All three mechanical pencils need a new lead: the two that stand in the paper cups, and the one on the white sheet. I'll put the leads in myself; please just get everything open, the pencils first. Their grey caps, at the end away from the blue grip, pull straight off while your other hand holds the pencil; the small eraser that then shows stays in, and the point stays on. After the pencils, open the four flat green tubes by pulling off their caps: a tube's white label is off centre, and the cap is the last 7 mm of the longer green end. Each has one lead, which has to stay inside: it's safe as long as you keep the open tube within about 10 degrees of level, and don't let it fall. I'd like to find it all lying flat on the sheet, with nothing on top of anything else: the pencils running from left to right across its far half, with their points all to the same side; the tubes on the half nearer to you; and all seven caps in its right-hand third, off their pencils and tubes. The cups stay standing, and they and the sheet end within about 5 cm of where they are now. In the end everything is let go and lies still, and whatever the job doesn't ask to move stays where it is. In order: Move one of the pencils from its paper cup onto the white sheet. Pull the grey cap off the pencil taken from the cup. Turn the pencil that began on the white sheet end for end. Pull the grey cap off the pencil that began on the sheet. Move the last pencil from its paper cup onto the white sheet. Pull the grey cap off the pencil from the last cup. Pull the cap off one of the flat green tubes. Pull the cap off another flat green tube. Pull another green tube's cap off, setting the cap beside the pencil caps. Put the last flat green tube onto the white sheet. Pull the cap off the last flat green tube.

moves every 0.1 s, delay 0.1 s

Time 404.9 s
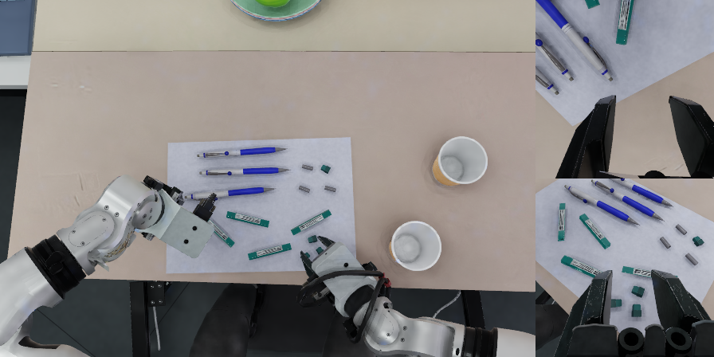C579 R508697264446557562575499566029e573656223 L456699274508600504447508415039e423642239

R513464511499491498500 L481483501499489490500
R514469507498491500500 L484484501499490489500
R517476505498492501500 L487486501498492490500
R520482505499494501500 L489488500498493492500
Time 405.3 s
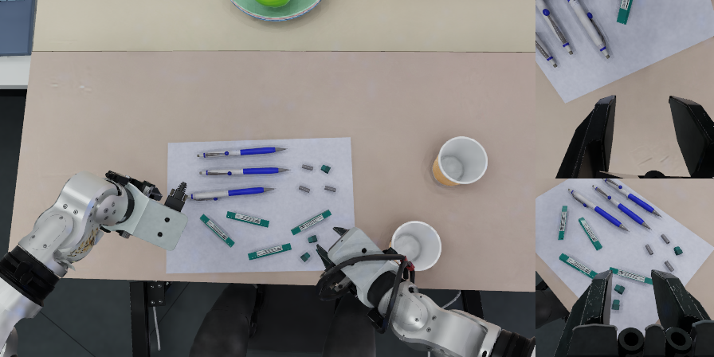C579 R514688266443561556569498572029e573642219 L450694275517599504458511410039e420641235

R515484505500495501500 L491491500499494493500
R513487505501496501500 L493492500499495494500
R510490504501497501500 L495494500499496495500
R509492505501497500500 L496495501499496495500
